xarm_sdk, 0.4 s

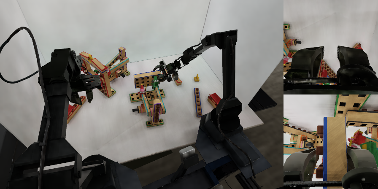R 432 -143 124, 18 83 -52, -98 18 -6, 43. L 209 246 347, 9 -1 -100, 15 99 1, 26. Camera -220 190 828, 60 -24 -76, -38 -92 -1
right.set_servo_cartesian([431.7, -143.3, 124.2, -173.4, 58.4, -94.5])
right.set_gripper_position(535)
left.set_servo_cartesian([209.2, 246.0, 347.4, 179.6, 5.0, 171.5])
left.set_gripper_position(321)

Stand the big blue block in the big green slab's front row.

right.set_servo_cartesian([420.1, -138.4, 81.6, -180.0, 59.6, -101.3])
right.set_gripper_position(0)
left.set_gripper_position(332)
